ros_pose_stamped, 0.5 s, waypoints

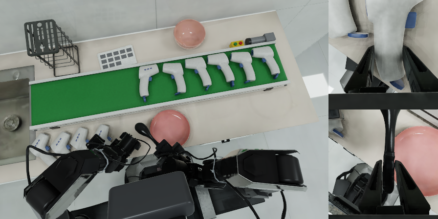R 195 -32 110, 62 41 -67, 55 -84 -1, 15. L 239 167 18, 33 25 -91, 62 -78 1, 38. Camera 148 -30 855, 24 -6 -97, -22 -97 0
right_pose: {position: {x: 0.1946, y: -0.0322, z: 0.1105}, orientation: {x: -0.876, y: -0.259, z: -0.389, w: 0.122}}
right_gripper: {position: 0.0145}
left_pose: {position: {x: 0.2388, y: 0.1670, z: 0.0185}, orientation: {x: -0.923, y: -0.323, z: -0.200, w: 0.067}}
left_gripper: {position: 0.0376}

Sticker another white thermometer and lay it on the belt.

right_pose: {position: {x: 0.1931, y: -0.0300, z: 0.1104}, orientation: {x: -0.876, y: -0.259, z: -0.389, w: 0.122}}
right_gripper: {position: 0.0000}
left_pose: {position: {x: 0.2416, y: 0.1573, z: 0.0692}, orientation: {x: -0.917, y: -0.341, z: -0.192, w: 0.072}}
left_gripper: {position: 0.0000}
